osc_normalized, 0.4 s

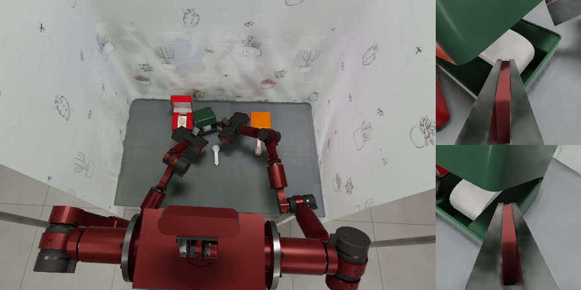R 608 -16 59, 43 70 -57, 85 -52 0, 0. L 568 68 51, 72 -40 -56, -49 -87 -1, 0. Camera -16 -35 1300, 38 1 -92, 5 -100 1

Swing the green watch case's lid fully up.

[0.092, 0.115, 0.201, -0.003, 0.015, -0.241, 1.00, 0.000, 0.000, 0.000, 0.000, 0.000, 0.000, 1.00]
